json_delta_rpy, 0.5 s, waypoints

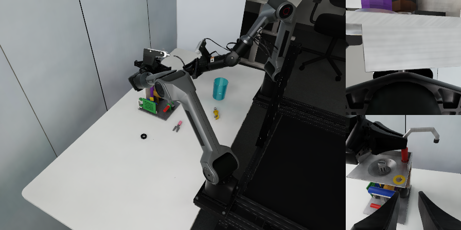R 357 -130 190, 88 19 -43, 22 -98 1, 28. L 472 -89 227, 22 -96 -16, 98 22 1, 7. Camera -106 758 851, 37 -63 -69, -86 -51 0

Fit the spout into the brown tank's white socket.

{"right": {"position": {"x": 0.1, "y": -0.2, "z": 0.1}, "rotation": {"roll": 0.0, "pitch": 0.0, "yaw": -0.1}, "grip": 0.27}, "left": {"position": {"x": 0.9, "y": 0.8, "z": -13.5}, "rotation": {"roll": 0.9, "pitch": 0.3, "yaw": 0.5}, "grip": 0.00}}
